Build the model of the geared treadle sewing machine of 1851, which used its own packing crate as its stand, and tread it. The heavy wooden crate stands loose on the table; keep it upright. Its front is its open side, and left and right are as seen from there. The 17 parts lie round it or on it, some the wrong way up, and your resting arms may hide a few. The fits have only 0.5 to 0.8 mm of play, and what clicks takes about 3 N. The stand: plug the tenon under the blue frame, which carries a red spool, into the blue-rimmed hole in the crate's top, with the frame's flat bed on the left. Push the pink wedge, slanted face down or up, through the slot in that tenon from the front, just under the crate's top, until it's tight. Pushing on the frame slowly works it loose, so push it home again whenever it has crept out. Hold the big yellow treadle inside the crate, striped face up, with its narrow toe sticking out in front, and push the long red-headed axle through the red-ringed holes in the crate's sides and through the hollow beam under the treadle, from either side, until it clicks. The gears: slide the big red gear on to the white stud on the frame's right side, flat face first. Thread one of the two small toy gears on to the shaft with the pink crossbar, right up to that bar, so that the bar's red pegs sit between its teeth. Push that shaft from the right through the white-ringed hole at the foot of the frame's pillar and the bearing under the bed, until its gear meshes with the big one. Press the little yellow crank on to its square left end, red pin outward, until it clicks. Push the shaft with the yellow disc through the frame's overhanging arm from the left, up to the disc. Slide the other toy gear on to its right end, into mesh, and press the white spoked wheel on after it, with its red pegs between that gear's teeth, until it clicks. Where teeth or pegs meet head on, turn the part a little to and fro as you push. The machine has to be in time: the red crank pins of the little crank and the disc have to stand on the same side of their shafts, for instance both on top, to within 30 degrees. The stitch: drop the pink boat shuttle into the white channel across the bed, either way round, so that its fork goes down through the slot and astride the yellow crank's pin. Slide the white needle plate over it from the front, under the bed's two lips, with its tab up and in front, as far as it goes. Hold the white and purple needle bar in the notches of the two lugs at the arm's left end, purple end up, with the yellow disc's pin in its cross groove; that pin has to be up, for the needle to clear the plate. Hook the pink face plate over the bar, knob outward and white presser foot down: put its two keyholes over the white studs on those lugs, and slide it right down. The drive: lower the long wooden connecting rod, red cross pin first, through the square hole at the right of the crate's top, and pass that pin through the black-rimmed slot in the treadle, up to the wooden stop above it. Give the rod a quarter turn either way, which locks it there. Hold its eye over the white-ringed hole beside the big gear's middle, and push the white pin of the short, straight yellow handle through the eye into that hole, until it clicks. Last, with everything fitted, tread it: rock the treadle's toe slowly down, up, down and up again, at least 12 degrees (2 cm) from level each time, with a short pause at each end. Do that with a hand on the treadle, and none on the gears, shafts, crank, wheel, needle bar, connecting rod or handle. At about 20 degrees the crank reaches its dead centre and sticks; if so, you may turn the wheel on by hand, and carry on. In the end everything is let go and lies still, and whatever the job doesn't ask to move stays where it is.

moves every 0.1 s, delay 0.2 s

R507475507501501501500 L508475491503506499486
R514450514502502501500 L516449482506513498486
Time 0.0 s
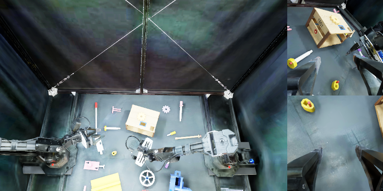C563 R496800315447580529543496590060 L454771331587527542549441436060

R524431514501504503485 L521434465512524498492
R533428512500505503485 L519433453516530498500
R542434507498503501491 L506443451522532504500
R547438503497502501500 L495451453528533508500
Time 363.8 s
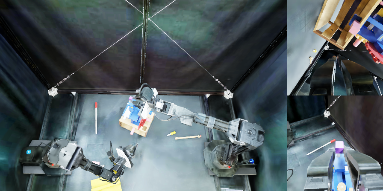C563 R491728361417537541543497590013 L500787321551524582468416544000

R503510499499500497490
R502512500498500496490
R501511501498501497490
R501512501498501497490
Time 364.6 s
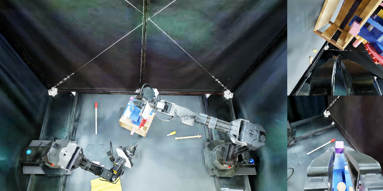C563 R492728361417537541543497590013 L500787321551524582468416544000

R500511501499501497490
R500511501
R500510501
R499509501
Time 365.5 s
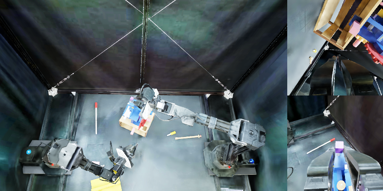C563 R492728361417538541543497590013 L500787321551524582468416544000

R502514510499502497490
R502515510499502497490
R503514509499502497490
R503514510499502497490
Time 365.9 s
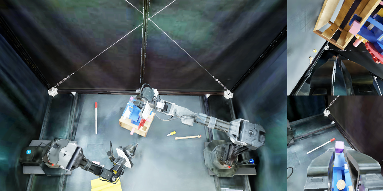C563 R492729361417538541543497590013 L500787321551524582468416544000

R503514510499502497490
R504509505499501498490
R504504500500500500490
R504504501
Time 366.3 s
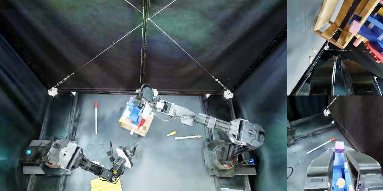C563 R492729361417538541543497590013 L500787321551524582468416544000

R504504501
R504504501
R504505501
R504505501
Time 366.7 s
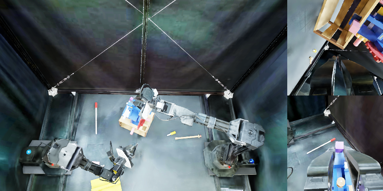C563 R492730361417538541543497590013 L500787321551524582468416544000

R504504501
R504504501
R504504501
R504504501
R503504501
R503504501
R502503501500498499490
R502503501501495499490
R503505501499494499490
R504505500497494500490
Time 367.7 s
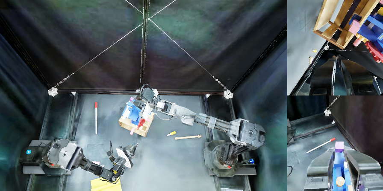C563 R492730361416538539541495591013 L500787321551524582468416544000

R505505500496494500490
R505505499496495500490
R505504500496495501490
R505504501497496500490
